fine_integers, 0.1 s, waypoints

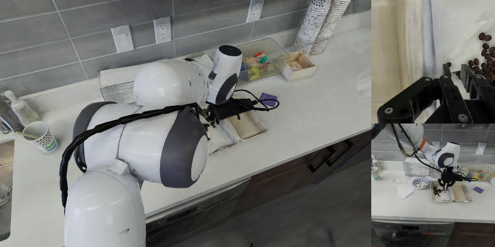R 592 -303 224, -1 3 -100, -29 96 3, 21. Camera 23 -131 998, 59 -5 -80, -9 -100 0
59224,-30312,22418,4634,-30993,-448,2128

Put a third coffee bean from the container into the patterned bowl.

58962,-30527,20484,5079,-30997,-14,2081
